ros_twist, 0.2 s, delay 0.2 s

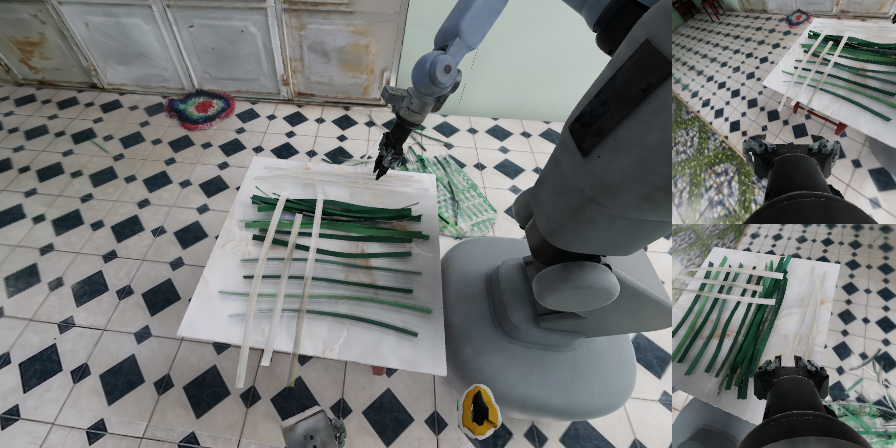R 416 -217 69, 33 17 -93, 27 -96 -8, 30. L 532 434 152, 39 -28 -87, -82 -53 -20, 103. Camera 448 457 722, 7 -59 -80, -99 -13 0

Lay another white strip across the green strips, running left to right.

right_twist: {linear: {x: -0.037, y: -0.096, z: -0.035}, angular: {x: 0.07, y: 0.01, z: -0.40}}
right_gripper: {position: 0.030}
left_twist: {linear: {x: 0.000, y: 0.000, z: 0.000}, angular: {x: 0.00, y: 0.00, z: 0.00}}
left_gripper: {position: 0.103}
